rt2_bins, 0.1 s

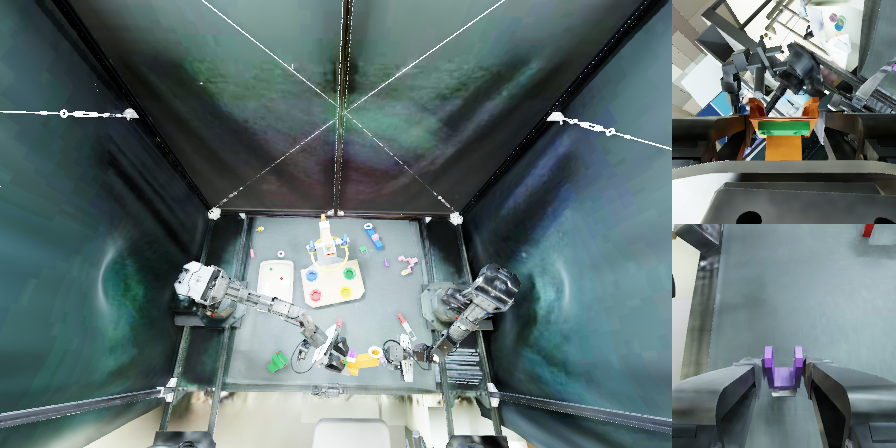R -206 -189 67, -6 68 -73, 99 -4 -12, 23. L -228 -47 254, -63 -68 -36, 68 -28 -68, 47. Camera -218 19 1240, 44 -2 -90, 1 -100 2

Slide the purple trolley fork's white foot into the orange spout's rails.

0 127 137 130 125 136 139 255 127 129 130 128 128 128 243
